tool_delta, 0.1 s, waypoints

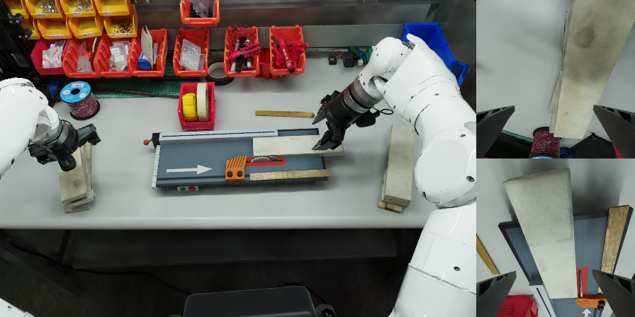R 166 754 600, -45 89 10, -13 4 -99, 80. L -443 740 557, -14 92 37, -90 4 -43, 81. Camera 874, -3 82 57, 100 4 0

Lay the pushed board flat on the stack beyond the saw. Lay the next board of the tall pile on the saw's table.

R490498508497499492501 L497518503499499505500
